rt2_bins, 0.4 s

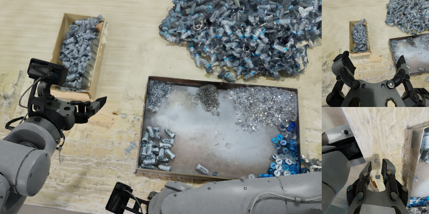R 238 40 20, 6 19 -98, 97 -25 1, 29. L 460 240 224, 82 -13 -55, -14 -99 3, 121. Camera 194 18 890, 35 4 -94, 12 -99 0

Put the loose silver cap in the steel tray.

0 128 128 123 129 129 130 239 128 128 128 128 128 128 0
